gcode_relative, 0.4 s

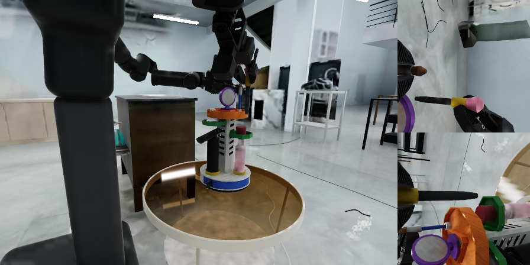R 438 -172 411, 69 43 -58, -53 85 0, 20. L 515 -27 378, 0 -98 -19, -100 0 -2, 13. Camera -2 -698 377, 44 87 -21, 89 -45 1

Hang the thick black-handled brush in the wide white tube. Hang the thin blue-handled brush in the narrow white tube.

T1 G91 G1 X0.0 Y0.0 Z0.0 A0.0 B0.0 C0.0 S5.2
T2 G91 G1 X0.7 Y-0.5 Z-10.3 A0.0 B0.0 C0.0 S0.0
